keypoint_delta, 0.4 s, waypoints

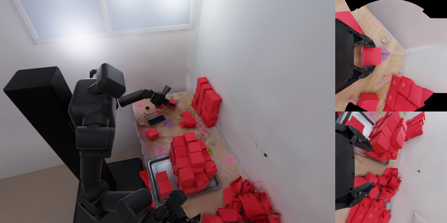R 119 852 260, 68 58 44, 55 -1 -84, 108. L 35 1017 1143, 52 69 51, 70 0 -71, 63. Camera 1056, 0 70 71, 100 0 0

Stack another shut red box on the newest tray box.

L464460446507499461542500477
